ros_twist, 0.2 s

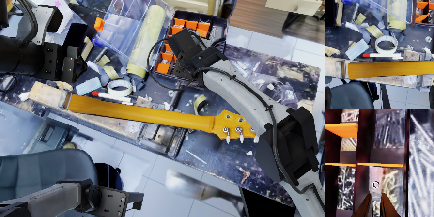R 460 99 42, 47 17 -87, -4 -98 -21, 10. L 278 350 314, 45 -2 -89, -2 -100 1, 98. Camera 70 40 721, 32 16 -93, 20 -97 -10

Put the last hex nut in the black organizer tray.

right_twist: {linear: {x: 0.000, y: 0.000, z: 0.000}, angular: {x: -0.03, y: 0.00, z: 0.01}}
right_gripper: {position: 0.023}
left_twist: {linear: {x: 0.000, y: 0.000, z: 0.000}, angular: {x: 0.00, y: 0.00, z: 0.00}}
left_gripper: {position: 0.098}
